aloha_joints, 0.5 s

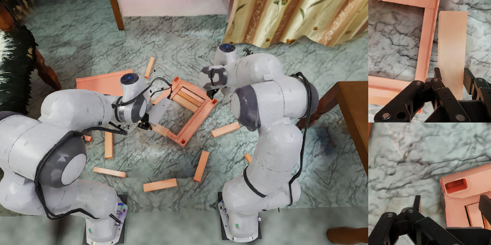R joints 6 20 -1 -123 -2 142 -28, 563 -248 88, -1 -4 -100, -57 82 -3, 80. L joints -11 -5 -16 -152 -17 146 -75, 370 96 122, -5 -14 -99, -88 48 -2, 35. Camera -129 -30 1114, 46 -3 -89, -3 -100 2
[-0.191, -0.088, -0.279, -2.647, -0.298, 2.555, -1.303, 0.40, 0.113, 0.342, -0.013, -2.151, -0.041, 2.485, -0.493, 0.91]

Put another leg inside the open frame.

[-0.196, 0.164, -0.294, -2.368, -0.203, 2.497, -1.356, 0.00, 0.020, 0.310, -0.047, -2.184, 0.029, 2.493, -0.535, 0.91]
